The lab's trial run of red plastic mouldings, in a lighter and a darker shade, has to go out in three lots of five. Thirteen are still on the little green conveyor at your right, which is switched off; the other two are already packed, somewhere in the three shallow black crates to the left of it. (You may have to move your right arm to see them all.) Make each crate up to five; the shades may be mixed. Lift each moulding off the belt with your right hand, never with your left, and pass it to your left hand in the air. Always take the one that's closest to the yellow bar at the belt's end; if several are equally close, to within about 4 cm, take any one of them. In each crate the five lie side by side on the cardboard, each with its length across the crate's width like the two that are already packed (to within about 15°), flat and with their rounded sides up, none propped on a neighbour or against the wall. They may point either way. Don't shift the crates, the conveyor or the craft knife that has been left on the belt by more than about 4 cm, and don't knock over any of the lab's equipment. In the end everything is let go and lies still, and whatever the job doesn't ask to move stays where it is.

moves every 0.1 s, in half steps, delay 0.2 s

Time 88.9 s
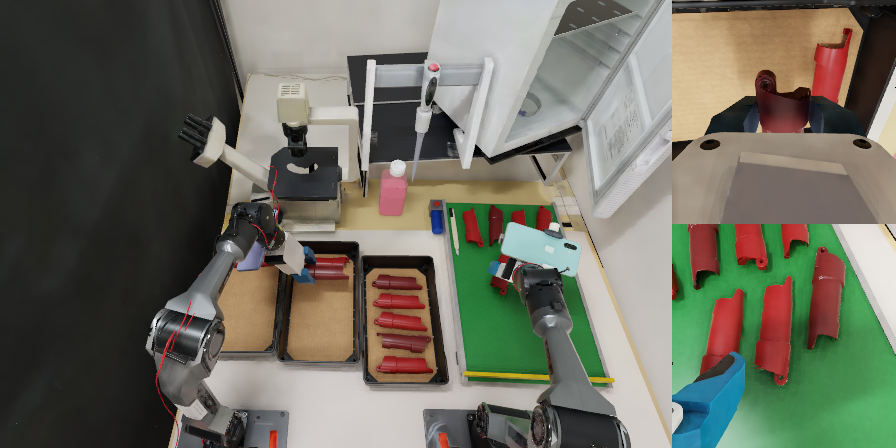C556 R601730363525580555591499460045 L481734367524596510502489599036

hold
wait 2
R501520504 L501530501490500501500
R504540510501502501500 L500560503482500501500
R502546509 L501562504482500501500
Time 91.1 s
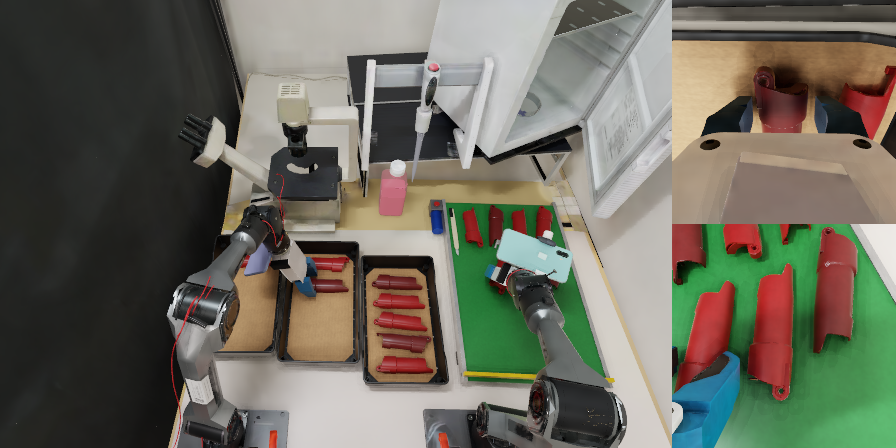C556 R602741367524579557591502458035 L480752367523597496502504600045

R499488493499500499494 L500486500
R498470489499500499504 L499474496503500500500
R491446481497496497500 L499448493508500500500
R482422484500494497500 L498422491513500499500
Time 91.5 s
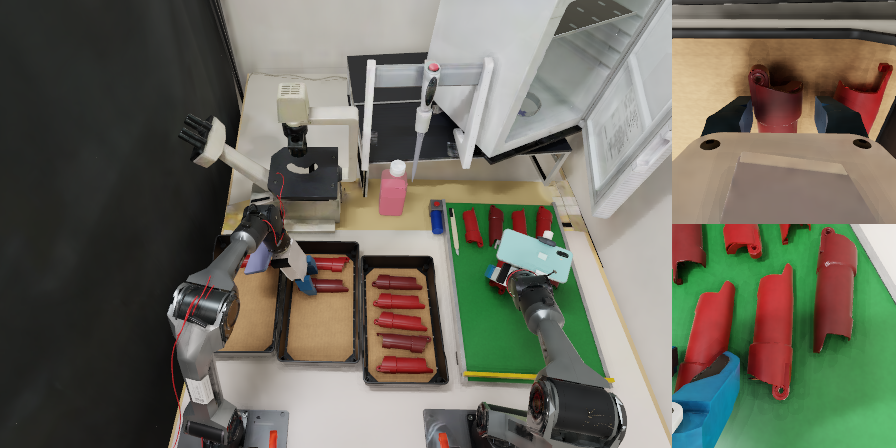C556 R602741366525579556591502458035 L481752368523597497502503600045

R458420487504482496500 L504408483518502499500
R441430486505474493500 L510406475521506499500
R454454491503478494500 L508436476514506501500
R447466489505472493500 L520450468513512499500
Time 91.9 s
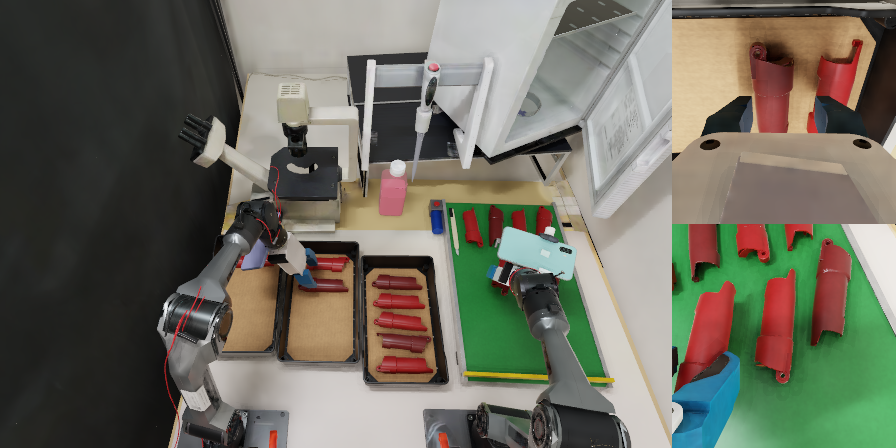C556 R599733362524579556593498463035 L481740369525597506502493600045

R435468486506466492500 L530454462513518499500
R420468481506458489500 L544450457514524498500
R416474477506454489500 L551450455516528496500
R418476475505454487500 L551456455513528496504
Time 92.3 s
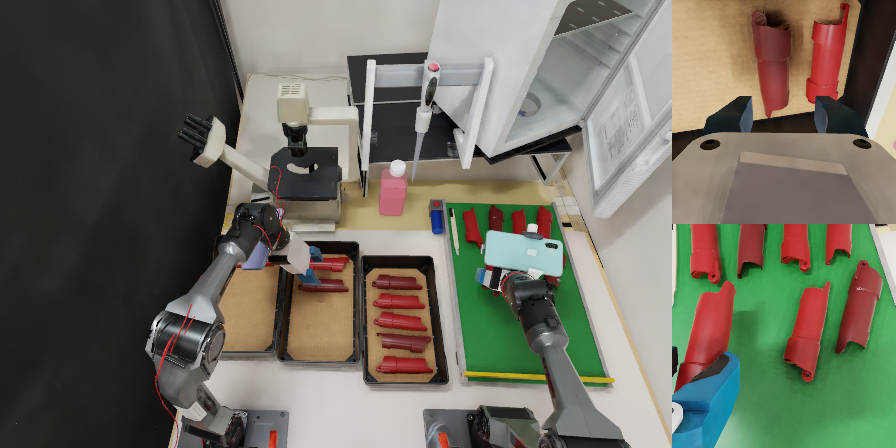C556 R590728360517578561598494480035 L486731366528595513509484598045

R420478475506454486500 L551462455513528496500
R420478475506454489500 L550464460512526495500
R426478476506454486500 L550466462510524493500
R426478476506452486500 L548470467510522493500
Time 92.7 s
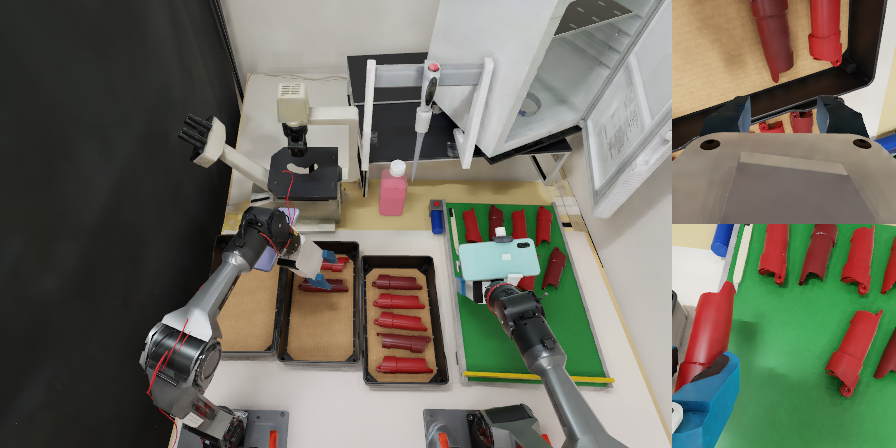C556 R576726356506575565599488505035 L494725361531594516523476594048

R423480476505454487500 L547472468509520495500
R426482476506454486500 L544474473509518495500
R426482476506454486500 L541474476509518495500
R429482476506454486500 L538474479507516493505
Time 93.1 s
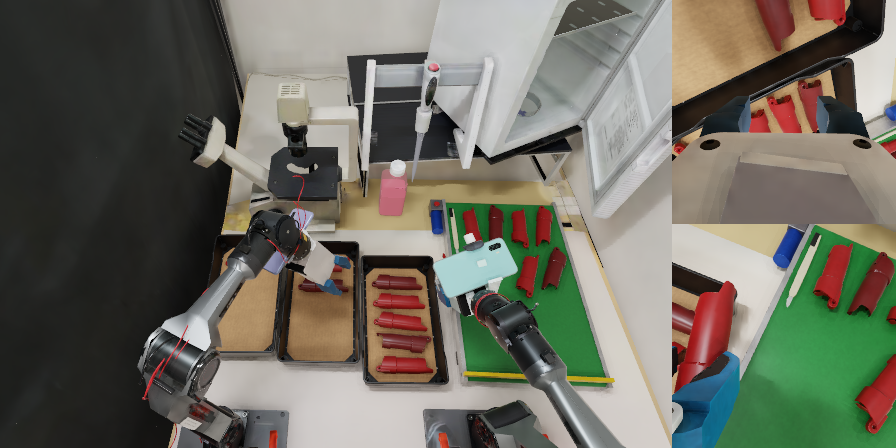C556 R563724352493574567593481531035 L501722356535592515534472590048

R430482477506452486500 L536476480507514493505
R429480479506452486500 L533478483507512493500
R424476480506452486500 L529478484506510495500
R423476478505456487500 L525480488506508495500
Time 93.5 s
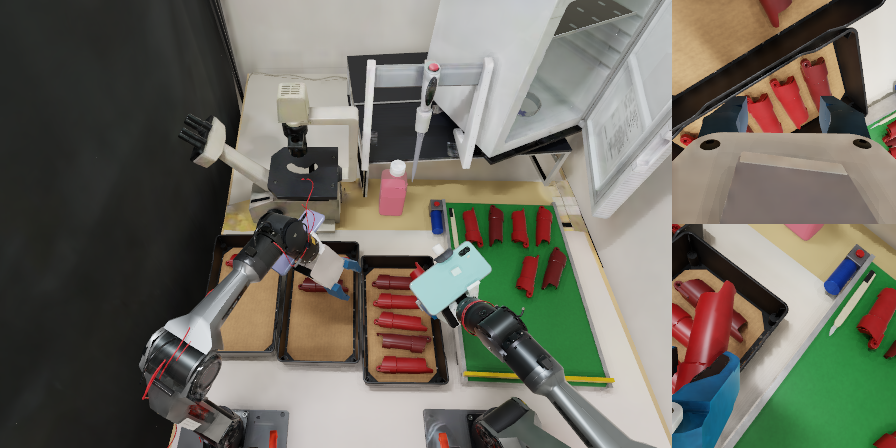C556 R552724348482575564580473554035 L506720353538591514541469586053

R431482482503462489500 L519480491504506496500
R445486485502470490500 L514484492504506496500
R468486494503482494500 L512484492504504496500
R472486496503484494500 L510488493
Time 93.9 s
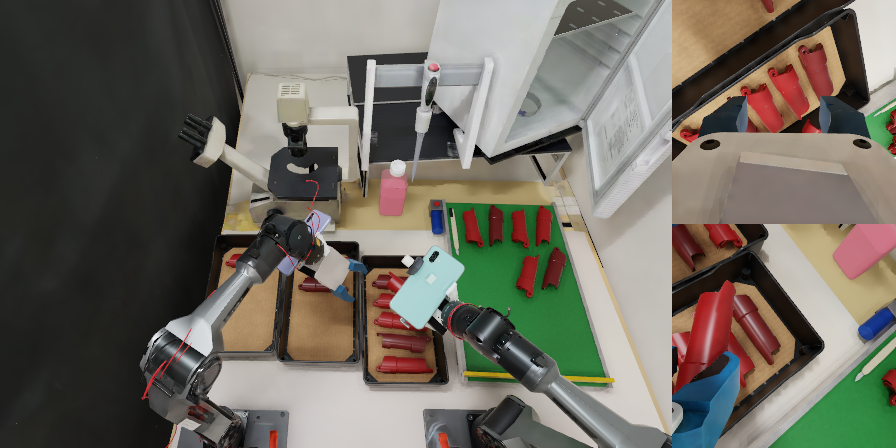C556 R541722344472575559563468571035 L509719352539591514545467583053

R473486497503486494500 L509488495
R472486496503484494500 L507488493
R476484498504486496500 L507488493
R477484499504488496500 L507488493
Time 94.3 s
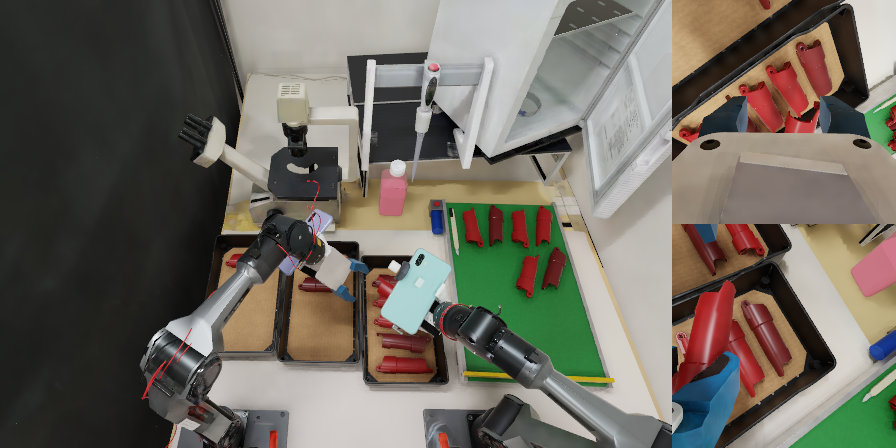C556 R536722342469577556555466576035 L509719352540590515545467583053

R477486499504488496500 L506490495
R479486501504488496500 L504494496
R482486501503490497500
R486486502504492499500
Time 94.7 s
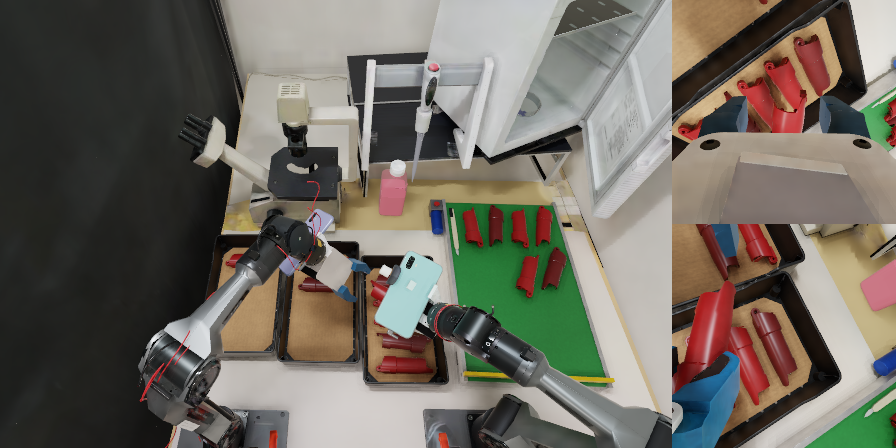C556 R533722341467577555549464579035 L510717351541590515546465582053

R491486502
R493486504
R494486503
R494486503
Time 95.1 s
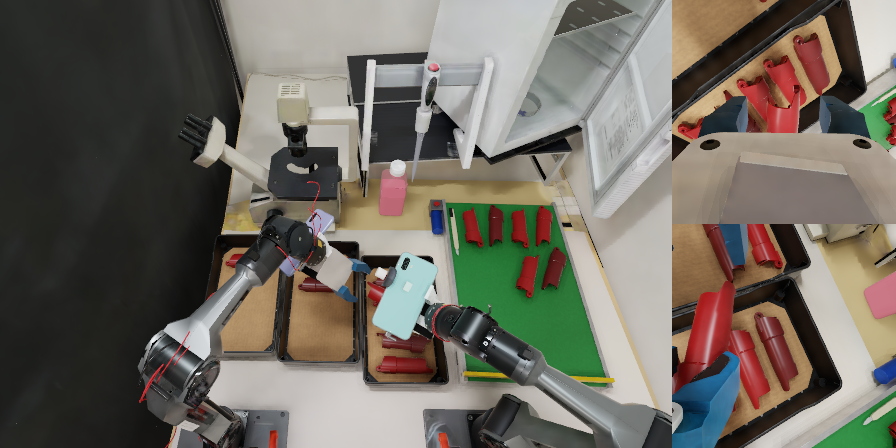C556 R532722341467577554546463581035 L510717351541590516546465582053

R493486504
R496488504
R497490503
R499496501
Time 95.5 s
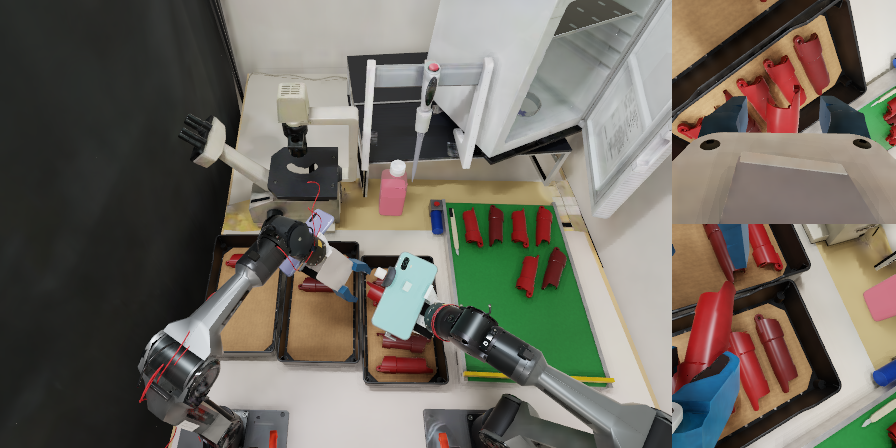C556 R531721341466577554546463581035 L510717351541590516545465582053

hold
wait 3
L520520498499504496500
L543538496498506489500
L553540492499506490500
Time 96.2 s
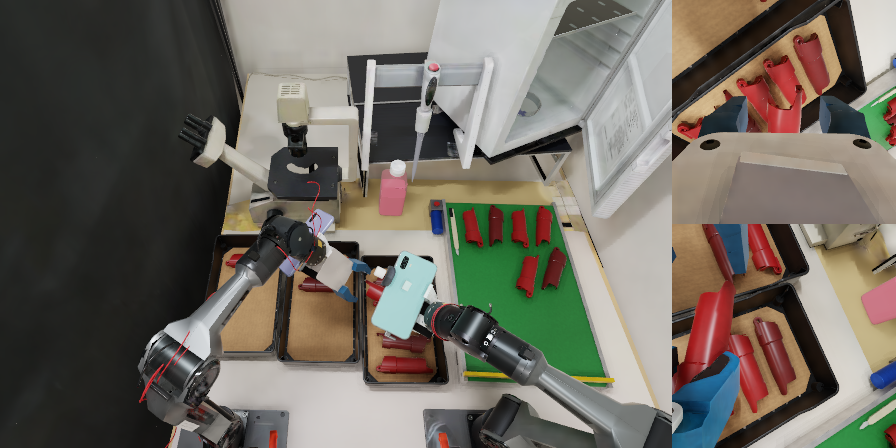C556 R531720341466576555545463581035 L511717351541590515545465582053

L553540492499506493500
L541532492
L531526493
L520520495
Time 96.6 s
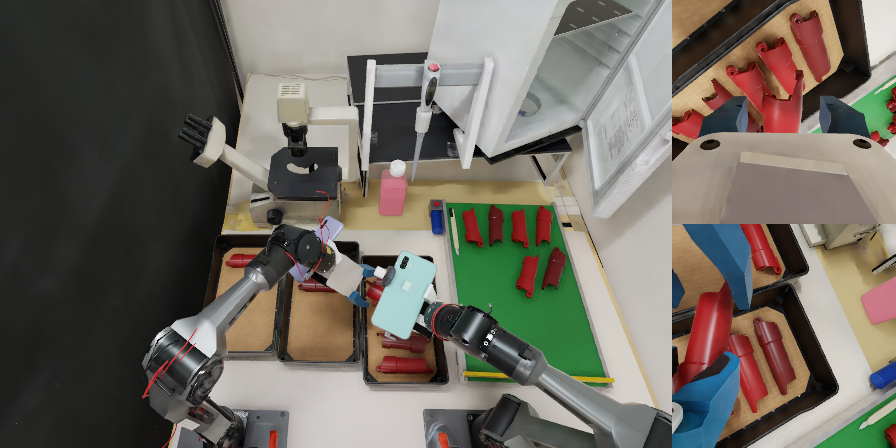C556 R531720341466576555545462581035 L518722349547587515546462581053

L511518498
L504516502
L500516503
L499516501497500503494
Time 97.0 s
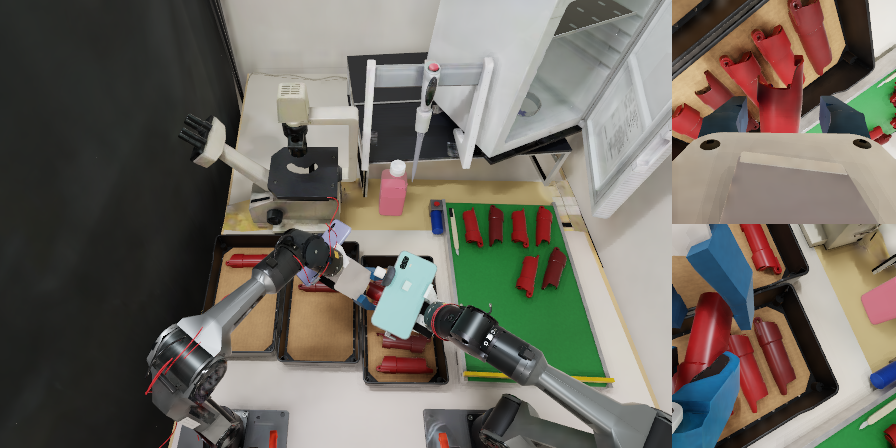C556 R531720341466576555545462581035 L522723348548587514546461580053

L499514501497500503494
L499514501498500504488
L499512501498500504488
L499506501500500503488
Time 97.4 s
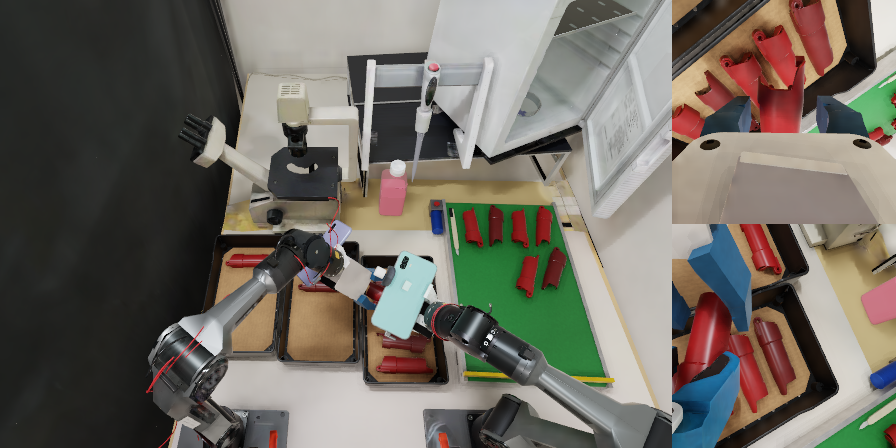C556 R531720341466576555545462581035 L522724348548587514546462580046

L497502503501500501488
L497500503501500501488
L498498504501500501488
L498498504500500500494
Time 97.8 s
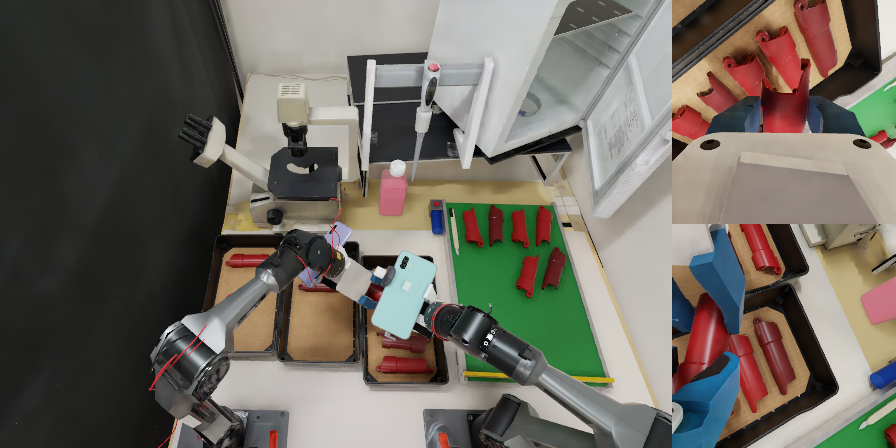C556 R531720341466576555545462581035 L522725348547587513546463581034

L497498503500500500494
R501500499499500499514 L499500501500500500494
R501500499499500499514 L499500501500500500504
R501502499500500500509
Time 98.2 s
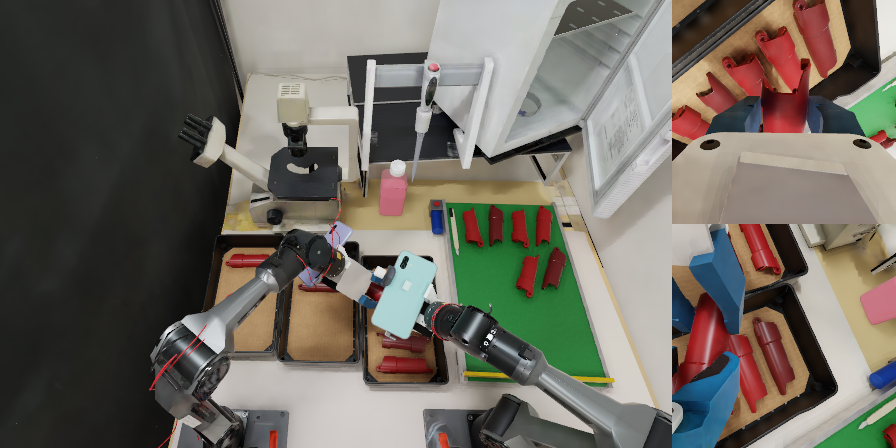C556 R531720341466576555545462581037 L522725348547587513546463581034

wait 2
R499504499
R509494489
R519484480
R539474475499506501500 L487500501499496501500
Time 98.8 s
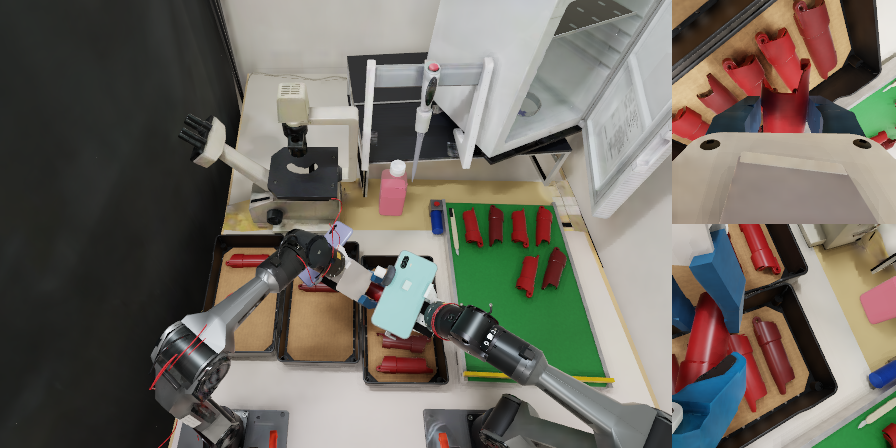C556 R531720341466576555545462581048 L522725348546588513546463581034

R555472471497510503500 L473500503497492503500
R564480484498520507500 L444502508491482505500
R569486499500528511500 L420504508488474508500
R552494504500524511500 L432502503490478507500
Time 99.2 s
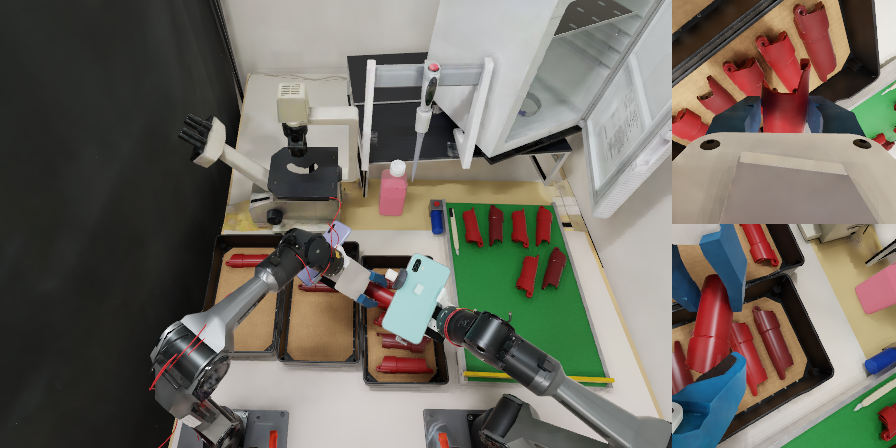C556 R537716338467576556548462579048 L520725349546588514544464582034

R555504509500528511500 L428506501490478509500
R562508514498534513500 L421510502487476509500
R546506512500528511500 L436510499488480508500
R546502517501530513500 L436514499488480508500
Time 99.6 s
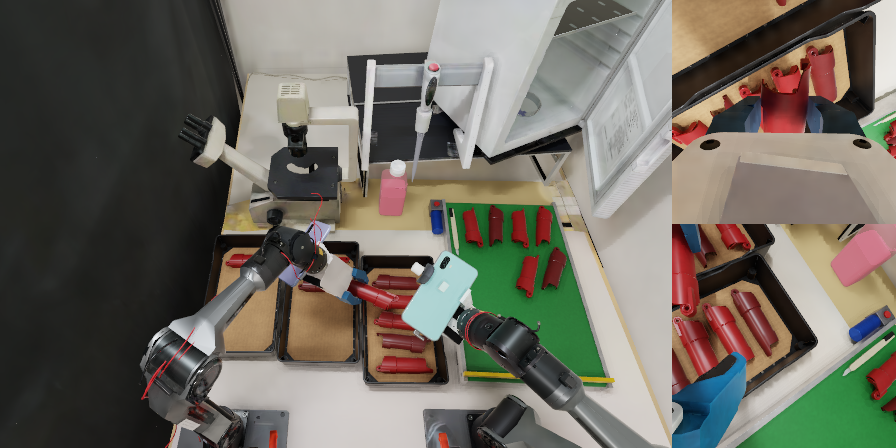C556 R547715339472574561561465571048 L510726351541590514535471589034

R553500522502536514500 L435516500487478509500
R567502528502544517500 L431518499485476511500
R570504528502546517500 L429520500485476511500
R571506530502546517500 L436520499487478509500
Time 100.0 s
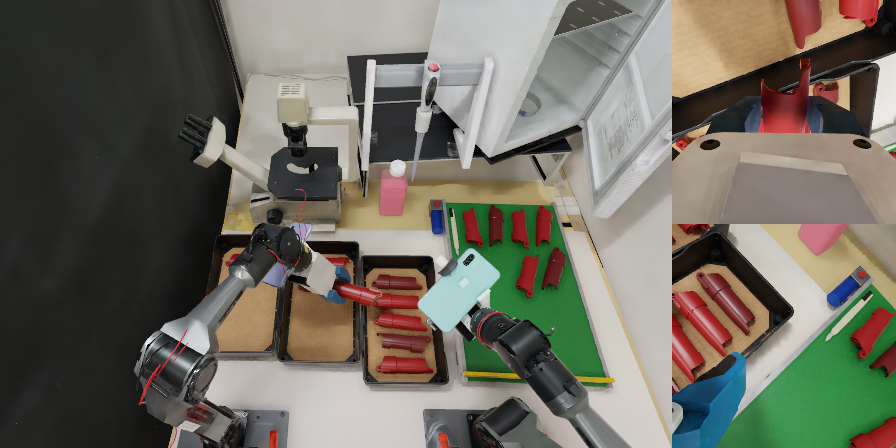C556 R557716341481573566574467558048 L500728352535593512525478594034

R571504530502546517500 L442520496487480509500
R572506531501546516500 L449518495488482508500
R572508531499546517500 L454520494488484508500
R574510533498546515500 L459520494487486507500
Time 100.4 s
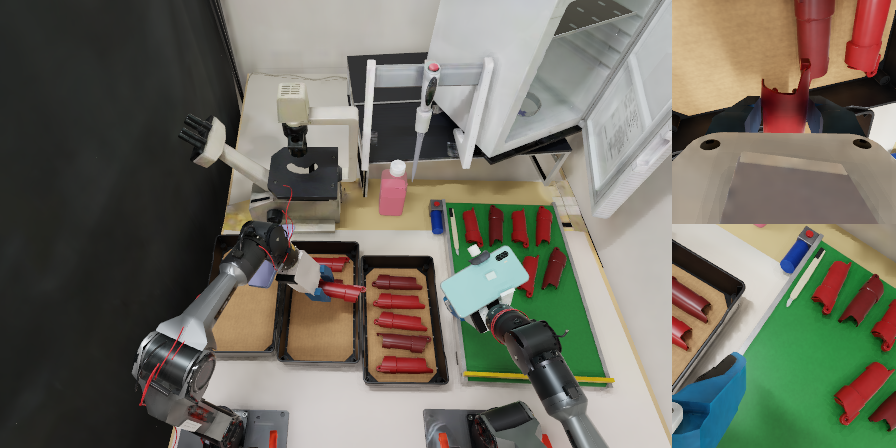C556 R570718345493571570589473536048 L491731354530595511514485598034

R576514533496546517500 L463520493487488507500
R578514534498546515500 L469520493488490505500
R579508539499546517500 L475518493491492505500
R554502532501532513500 L480514494493494504500
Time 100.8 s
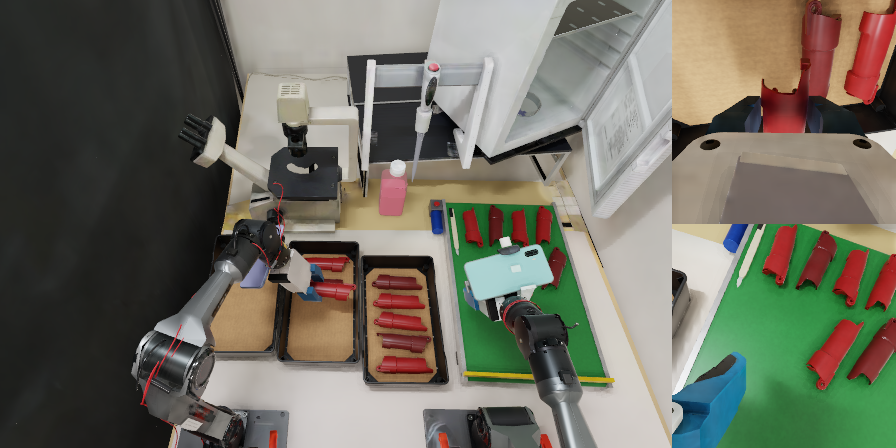C556 R583721349506573568597480513048 L485732354527596508507490599034

R555502533502532514500 L485514492493496504500
R564508534502534514500 L483514491493496504500
R558504531502530511500 L486512491496498504500
R562504532504530513500 L488510492
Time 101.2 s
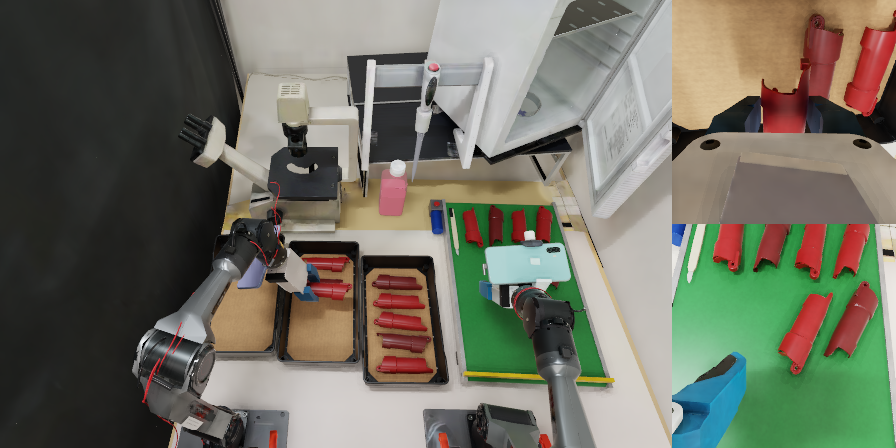C556 R593724352515577563599486494048 L483733354526596507504492600034

R564506534504532513500 L489510491496498504500
R565508535504532513500 L490510493
R558508531504526510500 L490508493
R551504526504522510500 L492508491
